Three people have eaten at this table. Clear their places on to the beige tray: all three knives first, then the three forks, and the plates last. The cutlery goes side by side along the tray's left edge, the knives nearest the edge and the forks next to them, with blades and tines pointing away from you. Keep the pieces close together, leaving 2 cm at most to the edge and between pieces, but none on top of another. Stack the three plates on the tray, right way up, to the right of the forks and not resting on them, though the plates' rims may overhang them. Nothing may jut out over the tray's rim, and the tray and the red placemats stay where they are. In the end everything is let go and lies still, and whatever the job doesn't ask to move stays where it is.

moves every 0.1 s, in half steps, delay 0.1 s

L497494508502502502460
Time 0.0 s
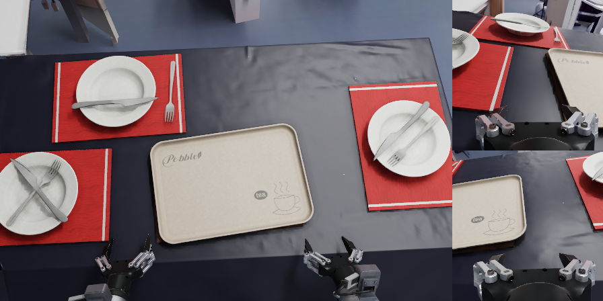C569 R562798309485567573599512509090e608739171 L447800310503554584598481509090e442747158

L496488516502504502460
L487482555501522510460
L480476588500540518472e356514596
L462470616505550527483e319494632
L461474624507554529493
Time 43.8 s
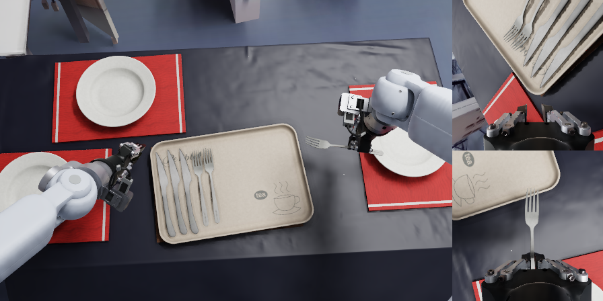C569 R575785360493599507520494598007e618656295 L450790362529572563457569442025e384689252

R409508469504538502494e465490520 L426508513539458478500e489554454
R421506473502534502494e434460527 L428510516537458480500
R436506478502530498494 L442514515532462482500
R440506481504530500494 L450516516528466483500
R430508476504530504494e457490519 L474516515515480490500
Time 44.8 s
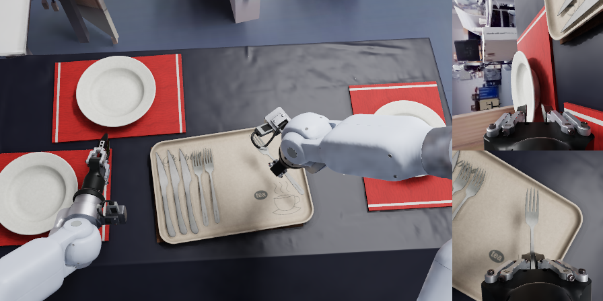C569 R534789348494599516578495562007e596653306 L429791370505534594498594466025e383706246

R414512482492538501494
R409512483496538502494
R421510483496532502494e548646540
R428510479496530504494e572690535
R434516482495532507494
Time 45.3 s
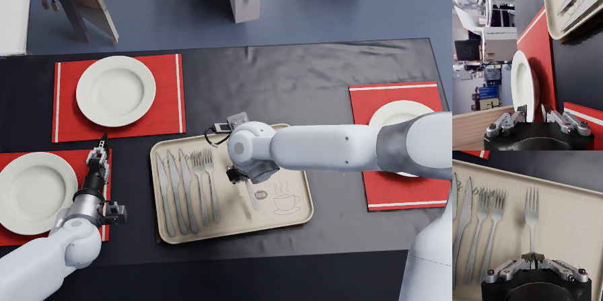C569 R514792343500599512594496534007e587668314 L429791370505534594498594466025e383706246

R426516477493530507494
R457516489494520501494e489598505
R477516493496508502494
R496508502
hold
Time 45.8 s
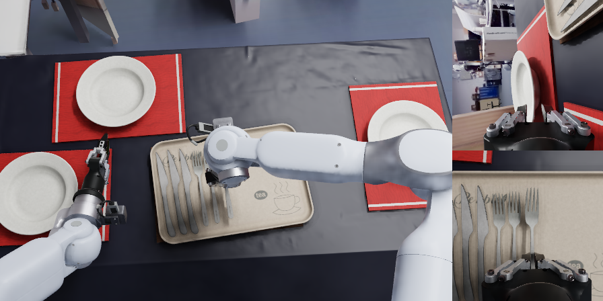C569 R503795340499600509598499517007e589694317 L429791370505534594498594466025e384706246

hold
hold
R500512498 L502506520
R500526496 L503514541
R501530494 L506518553
R503530494e500530496 L502520553
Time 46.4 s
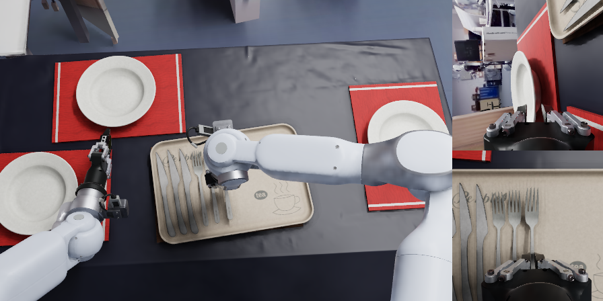C569 R503798339499600509599499517007e589696317 L430793376506534594498594466025e385708250

R500520498e502526496 L499518544
R500512496 L498514536
R502502502500502500514 L497510522
R502498500500502500508 L499506512
R502498500500502500505 L500504504498500500474
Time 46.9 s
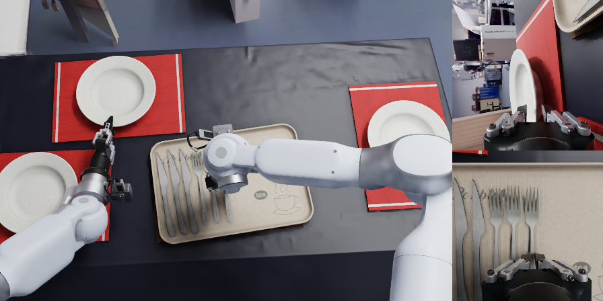C569 R503802339499600509599499517012e589700316 L430796385505534594498594466025e389711256

L500502502500500500474
L502498500500500500485
L502498500500500500494
L500498500500500500494
L500498500500500500494
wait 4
R500490500 L500488500
R500480500 L500478500
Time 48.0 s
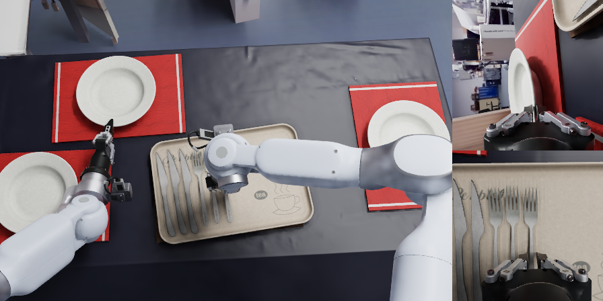C569 R504801339499600509599499516015e591700315 L430797385505534594498594466006e389711256

R532470500509504511511 L515444494500506500494
R567468498518508520511 L528416485502510500494
R602476488519512524508 L569420464506520499494
R609482477517514528500 L603446444504528498494
R622490474515518528500 L622478426500530498494
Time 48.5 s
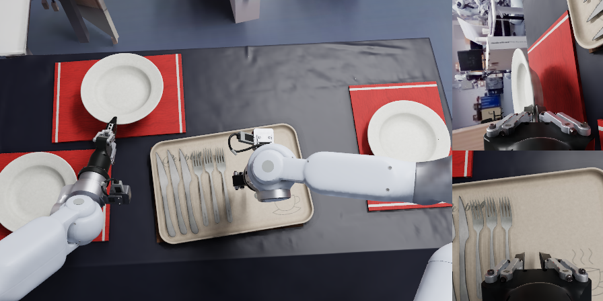C569 R519794340486596522599513509025e614696305 L439784379514534593494594466006e385704251

R618492474513518528500e638470369 L617482429502528498494e493504477
R620494474509520527500e620462357 L617488429502528498494e496512481
R627492481509522525500 L615492429500526498494
R627492483509526527500 L617494427502526498494
R627494481507528529500 L617496427502526498494
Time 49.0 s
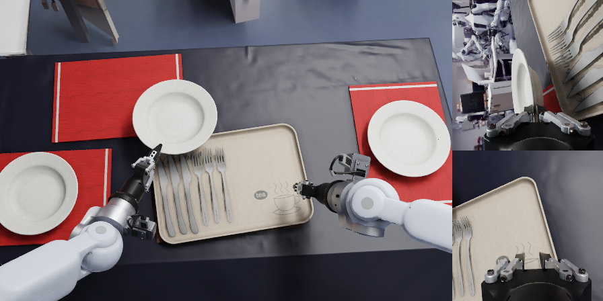C569 R550790337467586538592538493025e647691268 L468782360536535586486594468006e384705247

R629498481507532529500 L620502425500526496494
R633500483507534527500 L619502427500526498494e511528511
R635502486507536529500 L618506425502526498494e513534514
R634500488509538529500 L615504427502526496494
R637504486508544531500e486514376 L598508439502524496494
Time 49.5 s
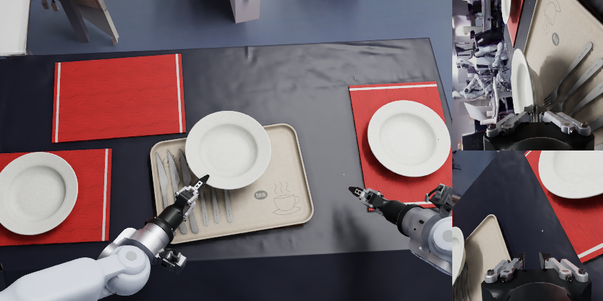C569 R582788334459571557573563473025e655688228 L497785341555535576480594472006e386710250

R632506487510546533500e483526389 L581514449500522498494
R624508494514546536500 L545514473500512498494
R623508496516548534500 L519512490e506520499
R613516497518548534500 L502506500e501514490
R601520500518548536500
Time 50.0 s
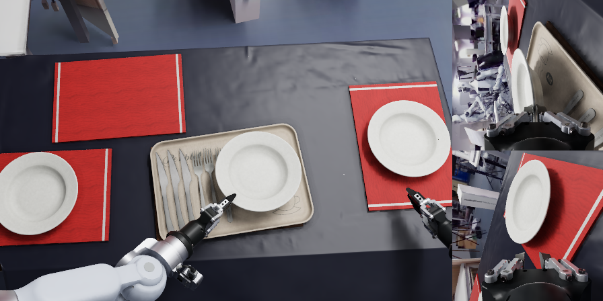C569 R614787334468549581533586461025e652691207 L510789332564534569477594474006e389714255

R570524506513536528500e492554483 L502492504
R543524515512524518500e488566482 L504492504
R516512518509512511500 L504494502
R503508512 L502496502
R499504506 L502496500
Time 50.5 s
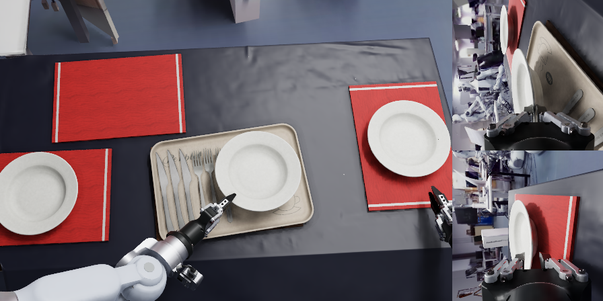C569 R627791336481535592507594466025e650702204 L510789332564534569478594474006e389715254

Re495514489 L502496500
Re493512487
hold
hold
hold
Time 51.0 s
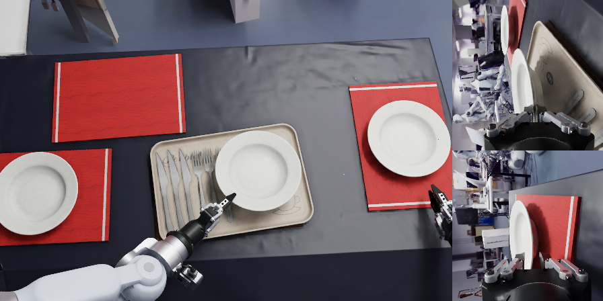C569 R627791337481534592507594466025e650704203 L510788332564534569478594475006e389715254

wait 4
R496506520 L500514500
R491514539 L500526500502502500494
R490518551e497548524 L498536500
R490522553e490562515 L496538500
R493516545 L496528500
R494510538 L496518500
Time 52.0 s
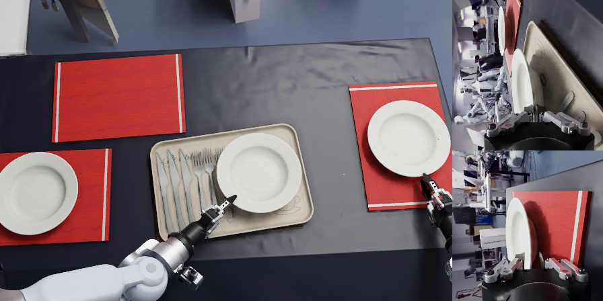C569 R624795347480535592507594466025e649712208 L511793332565532569478595476006e391718255

R497510522e488536499 L498508500500500500514
R500504514e485534488 L500502500498500500508e499508490
R503500506500502500475 L498506500498500502505e497506490
R503496506500502500475 L494508497
R502498502500502500485 L494512497
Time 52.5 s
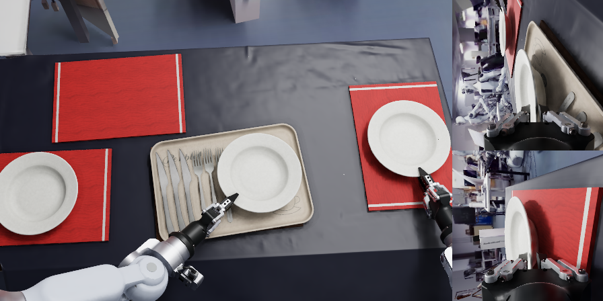C569 R623797351480535592507594466011e648719209 L511793333565531569479595477014e391719254

R500500500500500500494 L494512497
R500500500500500500494 L494512497
R502500500500500500494 L494512499
L494510499
L496508500
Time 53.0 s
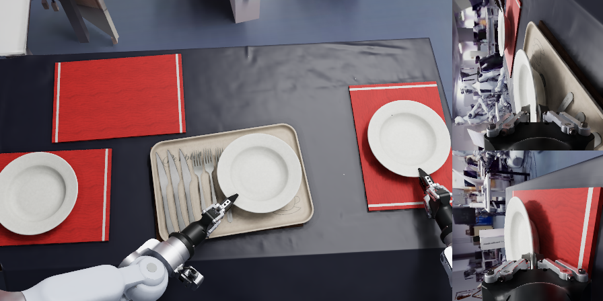C569 R623797351481535592507594466007e648719209 L511794333565532569478595477014e391719254

L498504498
L498502500
hold
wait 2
R500490500 L493496491
R500480500 L486494484
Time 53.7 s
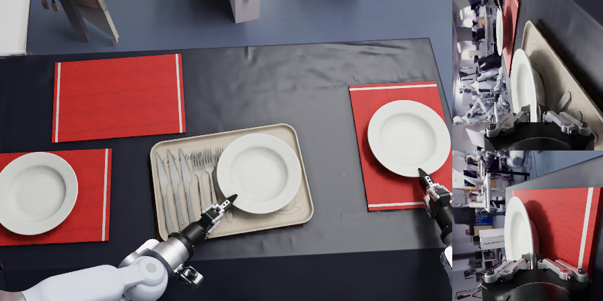C569 R624797351481535592507594466007e648719209 L510794332565533569478594476014e390719253

R480454500 L464480462500498498500
R457430503504496500494e492496467 L446470443
R411432504506488501494e487512470 L412470441498482496512
R383444500508486503494 L389474449499468494512
R368454496506482503494 L379488451498464496508e472466398
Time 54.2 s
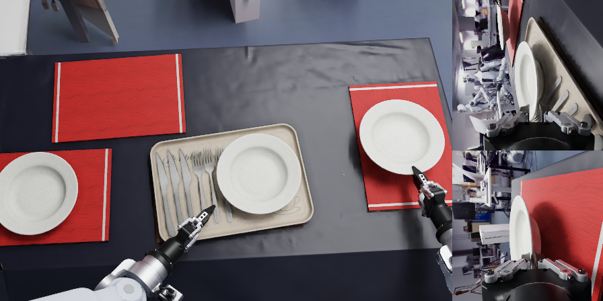C569 R614788350478536591509593465007e647718205 L494788323558531575482595475020e383711239

R366458496504480502494 L374494457498464498500e479464407
R366460492502476502494e500512514 L369498462498462500500
R368458489504474502494e498516514 L371500465498462500500
R371460485504472502494 L373502467498464500500
R369464481504470502494 L371506467498466502500
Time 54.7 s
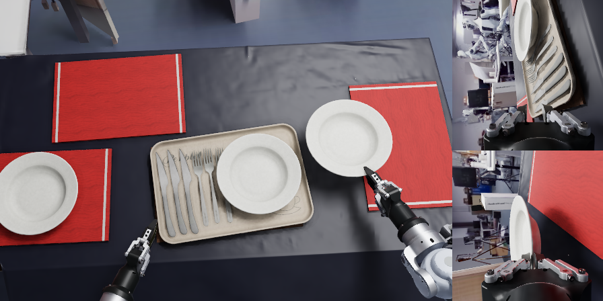C569 R582782347461536585515593467007e647720208 L460786314530530590493595470025e378701220

R370466473504468502494 L369508466498466504500
R371470467504466504494e500518530 L369512466498466504500
R373480463504460504494e496526534 L369514466498464504500
R377488463505458505494 L369514466496464504500
R411512473506466503494 L369514468496466504500
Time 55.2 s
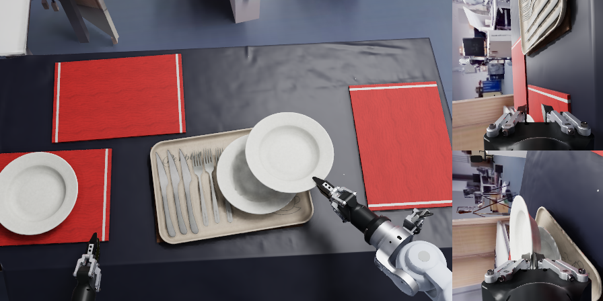C569 R551778338436534569523594474007e648723216 L426788306499532595502595468025e378692212

R438530483506474503494 L369514470498466502500
R470524496504488502494 L394514479498470502500
R488510503 L417512486498476502500
R495496505 L454508499500488502500
R494490501 L479504510
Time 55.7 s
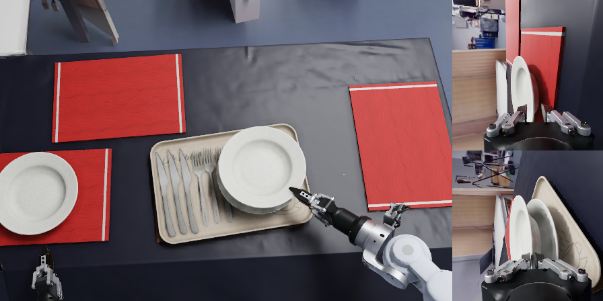C569 R541785335426533559526594480007e645730221 L399791301474534590510594467025e378689209

R494486501 L493502509
R494486501 L498500504
R494486501
R494486501
R496490502
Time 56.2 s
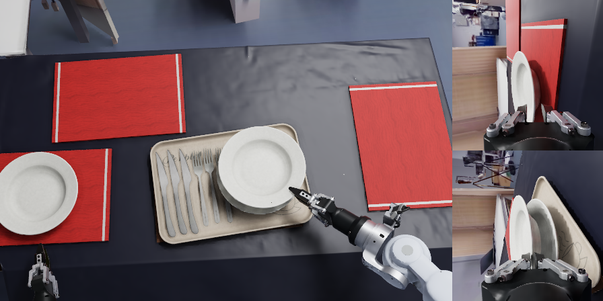C569 R540785335426533559526595480007e645730221 L397791302473534590509594467025e378689210

R498492502
R498494502
R500496502
hold
hold
